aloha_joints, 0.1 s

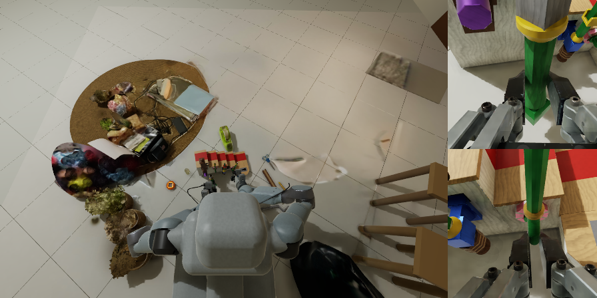R joints -25 55 -72 87 82 16 40, 445 -69 77, 68 22 -69, 18 -97 -13, 10. L joints 70 -52 28 -108 -50 -1 -49, 347 85 150, 76 -12 -64, -3 -99 15, 20. Camera 27 25 1453, 41 -1 -91, 0 -100 2
[1.223, -0.907, 0.490, -1.888, -0.869, -0.013, -0.854, 0.20, -0.435, 0.964, -1.253, 1.518, 1.440, 0.275, 0.701, 0.10]

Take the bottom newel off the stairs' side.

[1.223, -0.907, 0.490, -1.888, -0.869, -0.013, -0.854, 0.00, -0.432, 1.003, -1.261, 1.517, 1.374, 0.218, 0.825, 0.00]
